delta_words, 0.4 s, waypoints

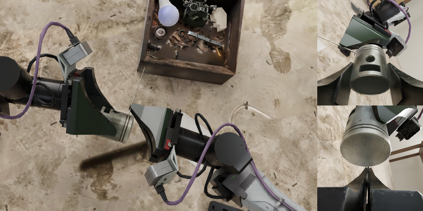R 55 598 127, -95 0 30, 13 -91 40, 1. L 10 576 101, 99 -9 -14, -15 -83 -53, 57. Camera 866, 17 96 23, 99 -17 0

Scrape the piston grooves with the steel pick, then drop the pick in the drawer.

R left 2 down 12 near 9 tipnear 22 tipleft 6 close 1 L left 1 up 12 tipaway 23 ccw 1 tipright 9 close 41
